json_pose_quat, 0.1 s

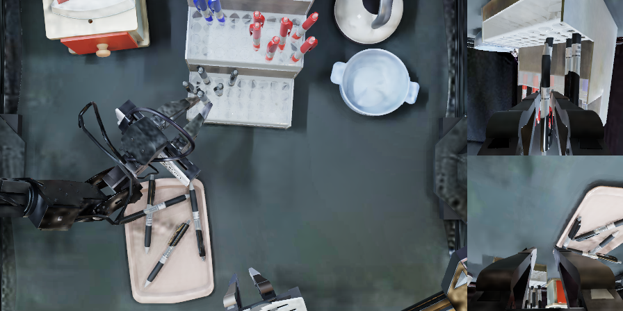R -181 -24 100, 45 16 -88, -33 94 1, 20. L 96 46 142, 68 -69 -24, 70 71 -4, 9. Camera 1 1 852, 2 -1 -100, 1 -100 1
{"right": {"position": [-0.181, -0.024, 0.100], "rotation": [0.242, -0.161, 0.956, 0.044], "gripper": 0.020}, "left": {"position": [0.096, 0.046, 0.142], "rotation": [0.562, 0.287, 0.735, -0.249], "gripper": 0.009}}

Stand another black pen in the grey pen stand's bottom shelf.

{"right": {"position": [-0.180, -0.024, 0.100], "gripper": 0.019}, "left": {"position": [0.103, 0.046, 0.139], "rotation": [0.556, 0.291, 0.744, -0.229], "gripper": 0.000}}
